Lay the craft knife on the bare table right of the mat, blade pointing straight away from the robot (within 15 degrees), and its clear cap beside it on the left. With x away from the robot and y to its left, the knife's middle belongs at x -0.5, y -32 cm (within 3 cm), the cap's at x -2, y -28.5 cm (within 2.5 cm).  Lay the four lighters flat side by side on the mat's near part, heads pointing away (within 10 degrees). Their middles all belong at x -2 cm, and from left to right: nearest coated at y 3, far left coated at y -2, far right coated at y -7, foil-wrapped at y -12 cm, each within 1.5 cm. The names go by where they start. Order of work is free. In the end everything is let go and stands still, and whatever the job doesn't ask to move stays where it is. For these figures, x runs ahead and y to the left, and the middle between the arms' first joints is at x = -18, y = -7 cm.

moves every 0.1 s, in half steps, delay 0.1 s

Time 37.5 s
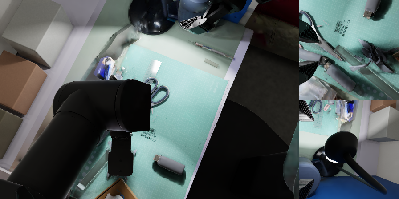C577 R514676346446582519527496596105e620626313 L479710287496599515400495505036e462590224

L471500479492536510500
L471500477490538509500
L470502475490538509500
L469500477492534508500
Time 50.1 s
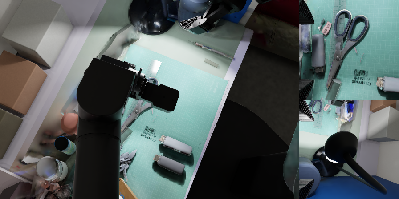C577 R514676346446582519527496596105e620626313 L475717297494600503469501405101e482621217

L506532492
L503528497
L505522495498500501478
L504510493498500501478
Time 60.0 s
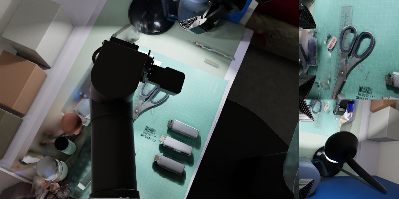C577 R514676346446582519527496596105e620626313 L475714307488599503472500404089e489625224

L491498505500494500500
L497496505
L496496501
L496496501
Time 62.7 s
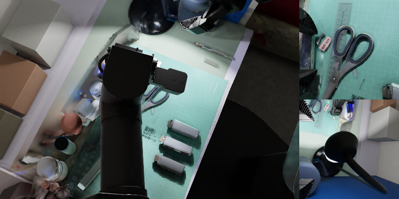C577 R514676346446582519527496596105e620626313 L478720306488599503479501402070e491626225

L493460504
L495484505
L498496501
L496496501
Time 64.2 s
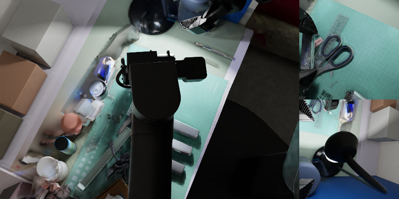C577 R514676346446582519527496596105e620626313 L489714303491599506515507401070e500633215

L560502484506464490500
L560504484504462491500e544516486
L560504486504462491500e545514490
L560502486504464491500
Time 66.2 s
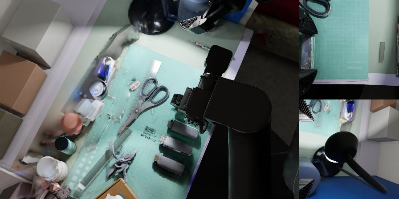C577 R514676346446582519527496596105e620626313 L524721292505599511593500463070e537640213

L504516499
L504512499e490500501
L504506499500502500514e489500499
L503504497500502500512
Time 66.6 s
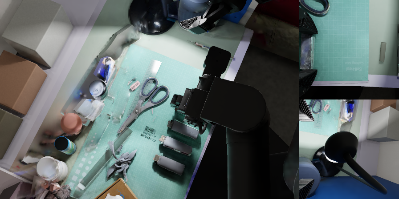C577 R514676346446582519527496596105e620626313 L524723293505599512593499463071e537640213

L504502499500502500509
hold
hold
hold
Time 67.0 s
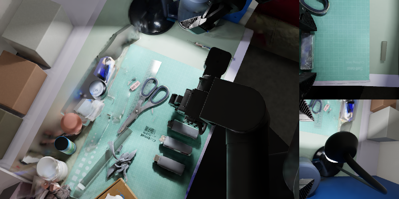C577 R514676346446582519527496596105e620626313 L524723292505599512593499462081e536640212

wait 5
L499476496
L497452495
L472430483505500505523
L454420467513498509523
L445436457513498509519
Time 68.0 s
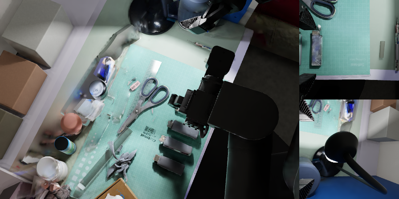C577 R514676346446582519527496596105e620626313 L522713289504599513593501462090e532640208

L452452459510500506508
L454464459507500504500e500490438
L447468458510498506500e507486434
L450474452509496504500
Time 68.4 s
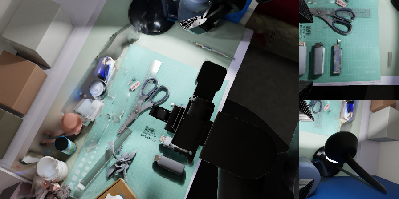C577 R514676346446582519527496596105e620626313 L513704280500598520592507462105e528638194

L450476452507498504500
L448474454508498506500
L446474453510498506500
L448474452510498506500
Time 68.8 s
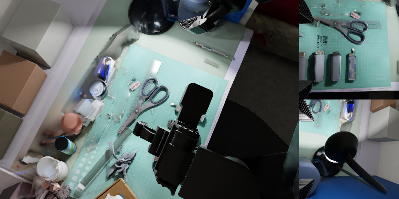C577 R514676346446582519527496596105e620626313 L503700271497597525592512463104e526633181

L445474451508498506500
L448476452507498504500
L449476456508498506500
L465482470505498505500
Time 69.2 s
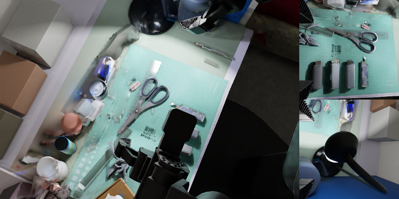C577 R514676346446582519527496596105e620626313 L494695261494595531592517465104e525626168

L473486476503498503500
L473488478505500503500
L471488477
L476490480503498503500
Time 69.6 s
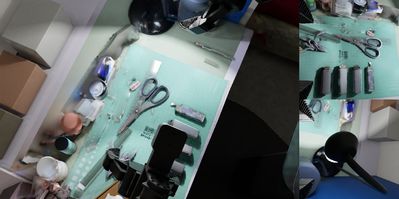C577 R514676346446582519527496596105e620626313 L489693256493594534592520465104e524621162

L482490486
L486492487
L485492490
L485492490502500501500
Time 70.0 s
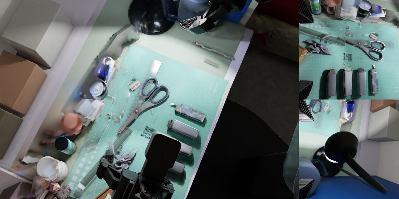C577 R514676346446582519527496596105e620626313 L486692253492593535592521466104e524618158

L485492490
L487492491503498503500
L491494496
L498498499
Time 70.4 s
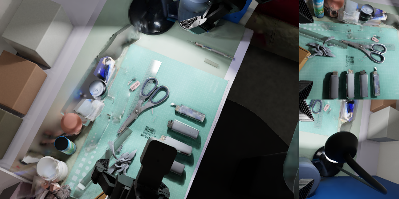C577 R514676346446582519527496596105e620626313 L484691251491593536592522467104e524616156

L496498501
L496498501
L496498501
hold
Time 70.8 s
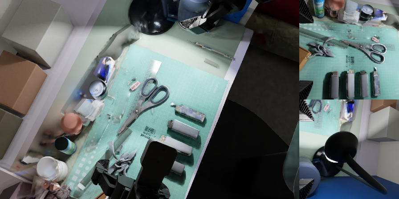C577 R514676346446582519527496596105e620626313 L484691251490593536592522467104e524616156

hold
hold
hold
hold
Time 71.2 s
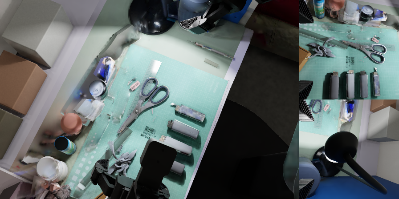C577 R514676346446582519527496596105e620626313 L484691251490593536592523467104e524616156

hold
hold
hold
hold
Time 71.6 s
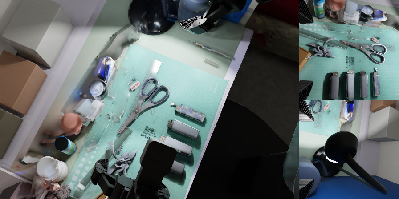C577 R514676346446582519527496596105e620626313 L484691251490593536592523467104e524616156

done
